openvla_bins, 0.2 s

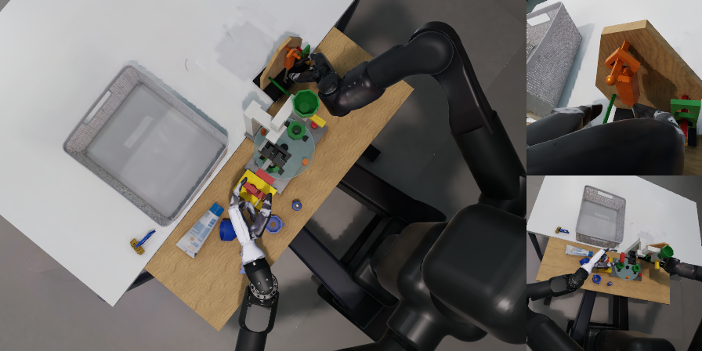R 78 -263 1246, -83 -14 54, 43 -78 46, 34, tips -30 95 161, -35 146 176, -32 94 110, -52 98 108, -68 101 103. L -11 35 1161, 59 -81 0, -81 -59 7, 56, tips -7 103 161, -6 180 165, 9 105 109, 27 109 111, 48 115 108. Camera 1351, 0 -10 -99

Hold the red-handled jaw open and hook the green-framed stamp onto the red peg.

144 139 120 124 129 120 173 128 128 128 128 128 128 128 128 128 128 128 128 128 128 128 128 128 128 128 128 128 249 128 128 128 128 128 128 128 128 128 128 128 128 128 128 128
